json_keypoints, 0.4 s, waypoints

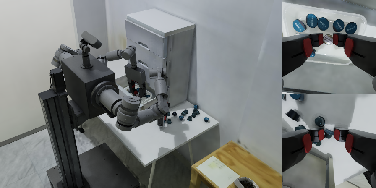R 483 -133 18, 7 4 -100, -82 -56 -8, 27. L 515 223 45, 14 2 -99, 16 -99 1, 33. Camera -550 -1267 1316, 49 67 -56, 81 -59 0
{"right": {"points": [474.8, -137.6, 137.1, 502.1, -119.5, 19.3, 463.6, -145.7, 15.7]}, "left": {"points": [497.2, 221.3, 163.2, 518.8, 197.3, 44.7, 510.3, 249.2, 44.3]}}

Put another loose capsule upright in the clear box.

{"right": {"points": [474.7, -138.0, 132.0, 493.8, -125.4, 13.4, 471.6, -140.5, 11.3]}, "left": {"points": [496.1, 220.0, 167.1, 517.3, 199.7, 48.6, 509.8, 243.3, 48.1]}}
